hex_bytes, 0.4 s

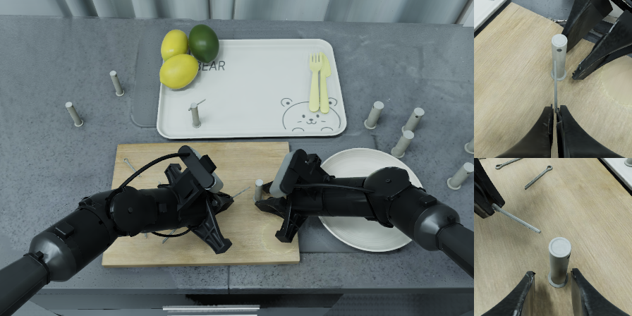R 46 661 314, -72 63 29, 37 0 93, 25. L -24 630 291, 59 71 39, 55 0 -83, 2. Camera 705, 0 86 51, 100 1 0

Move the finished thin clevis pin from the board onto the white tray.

7E97FB854800800800BD482180D81681B7DE7E9FFF
